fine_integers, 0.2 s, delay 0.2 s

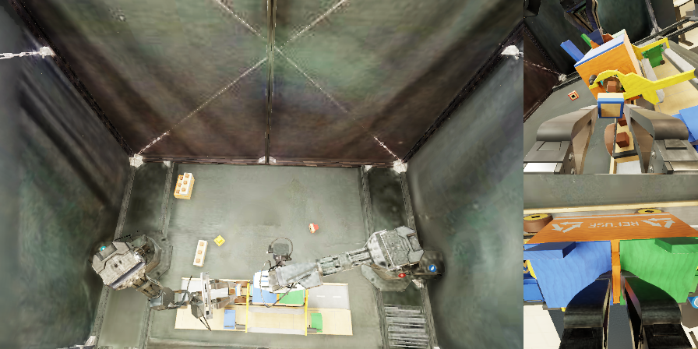R -112 -43 170, 0 -1 -100, -1 -100 1, 7. L -122 106 103, 15 -98 -8, -89 -10 -45, 30. Camera -224 7 1240, 44 1 -90, 3 -100 0
-11187,-4349,17038,31347,-219,65,678,-12238,10641,10303,11408,-15722,15953,3037

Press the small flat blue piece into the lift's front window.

-11193,-4378,17050,31335,-214,70,0,-12729,9438,10544,11346,-15644,15926,0
